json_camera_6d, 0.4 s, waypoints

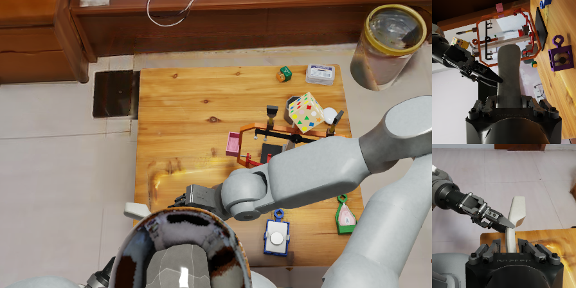R -125 186 1157, -63 27 73, 5 -92 39, 31. L -157 189 1173, 57 -77 29, -12 27 96, 46. Camera 1318, 0 -44 -90
{"right": {"position": [-0.125, 0.186, 1.157], "rotation": [-0.776, -0.286, -0.563, 0.054, -0.918, 0.392], "gripper": 0.031}, "left": {"position": [-0.157, 0.189, 1.173], "rotation": [0.813, 0.579, -0.063, -0.119, 0.271, 0.955], "gripper": 0.046}}

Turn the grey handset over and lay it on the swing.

{"right": {"position": [-0.125, 0.185, 1.157], "rotation": [-0.780, -0.282, -0.559, 0.061, -0.923, 0.380], "gripper": 0.000}, "left": {"position": [-0.157, 0.189, 1.173], "rotation": [0.814, 0.578, -0.065, -0.117, 0.273, 0.955], "gripper": 0.002}}
